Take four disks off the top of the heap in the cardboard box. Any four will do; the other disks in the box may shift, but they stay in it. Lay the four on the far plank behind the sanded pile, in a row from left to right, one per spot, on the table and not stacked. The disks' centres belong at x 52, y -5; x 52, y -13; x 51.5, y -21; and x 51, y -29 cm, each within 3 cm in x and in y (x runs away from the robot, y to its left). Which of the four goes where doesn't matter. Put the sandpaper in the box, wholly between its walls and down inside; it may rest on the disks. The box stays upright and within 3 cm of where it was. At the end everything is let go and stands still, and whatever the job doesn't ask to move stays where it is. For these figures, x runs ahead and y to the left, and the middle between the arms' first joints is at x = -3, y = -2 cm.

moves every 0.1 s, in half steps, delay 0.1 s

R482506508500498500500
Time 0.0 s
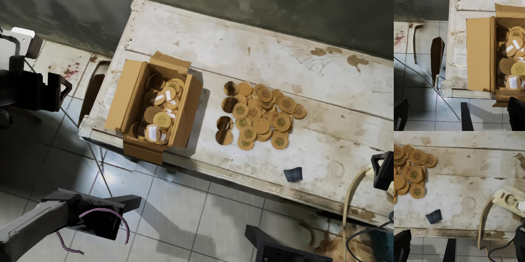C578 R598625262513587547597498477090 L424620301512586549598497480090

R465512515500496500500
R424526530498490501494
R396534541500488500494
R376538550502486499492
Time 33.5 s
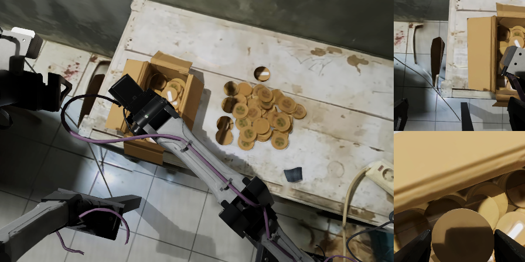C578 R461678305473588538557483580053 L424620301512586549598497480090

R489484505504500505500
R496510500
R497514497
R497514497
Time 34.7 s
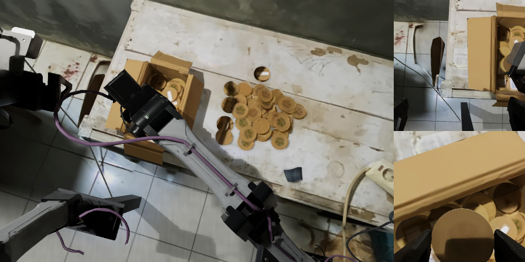C578 R459672306469586542558482579053 L424620301512586549598497480090

R500506500
hold
hold
hold
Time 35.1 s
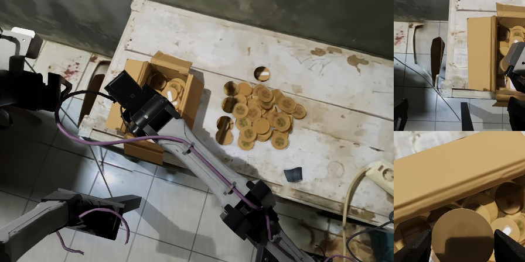C578 R459673306470586541558482580053 L424620301512586549598497480090

hold
R503502497
R520498502498502501500
R538496508
R578486522497510503500
R607450538502514510500
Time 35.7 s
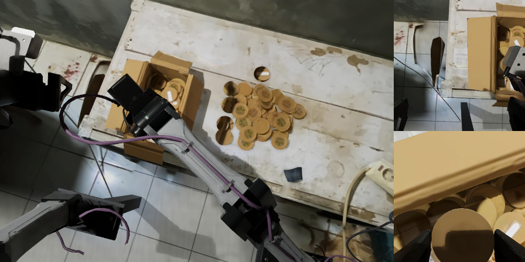C578 R462679304474589538558483580053 L424620301512586549598497480090

R632422558507520517500
R641414567508522520500
R638426562507522521500
R634448552503520518500
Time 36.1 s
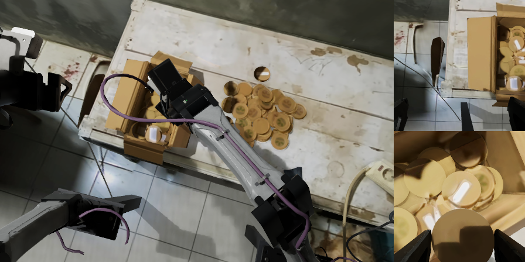C578 R486675312477589539569487571053 L424620301512586549598497480090

R632462542500518515500
R634466540498518516500
R638466540498520516500
R640464539500520515500
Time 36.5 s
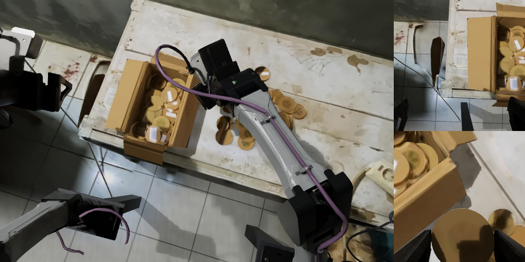C578 R507673319479589539579492561053 L424620301512586549598497480090

R641464537500520515500
R639466533497520514500
R638468529496518512500
R637466532496516512500
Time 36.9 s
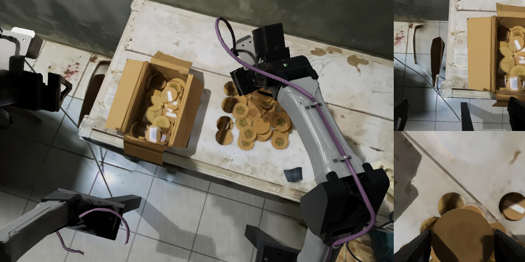C578 R535672328481589541589499545053 L424620301512586549598497480090

R636484534496514512500
R636512530491512510500
R618564518489506509500
R600596512488500507500
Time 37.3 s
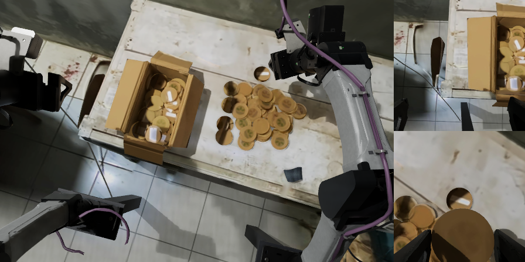C578 R560668337483588545595502532053 L424620301512586549598497480090

R558618504492494506500
R523628503498490505500
R496616502502488504500
R490596508506490504500
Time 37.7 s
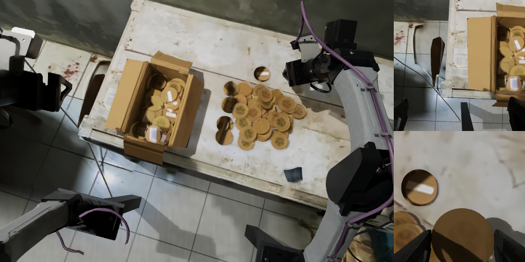C578 R573683336483591539596506528053 L424620301512586549598497480090

R494564516510492504500
R494544516510492504500
R494528511508492503500
R494520507506494504500
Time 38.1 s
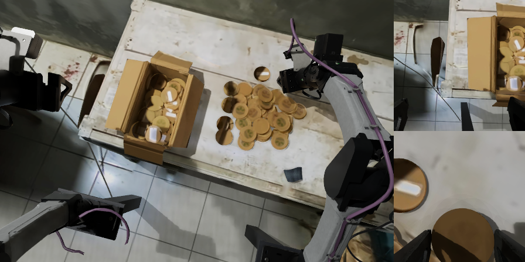C578 R572697337482590539595506530053 L424620301512586549598497480090

R494516500503494503500
R494516496502494504500
R493516494500494504514
R492514492500494504512
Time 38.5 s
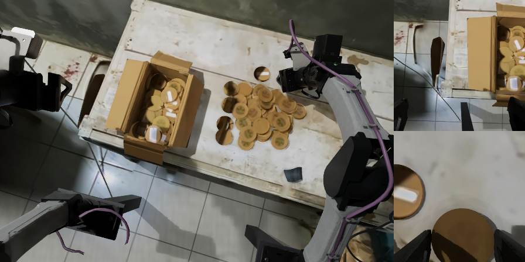C578 R572697338482589541595505530055 L424620301512586549598497480090

R492514492499494503508
R494512492499494503500
R497506497
hold
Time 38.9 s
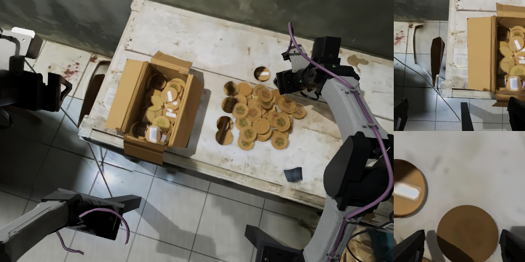C578 R571699337480589541594506532065 L424620301512586549598497480090

hold
hold
R503502497
R503502497
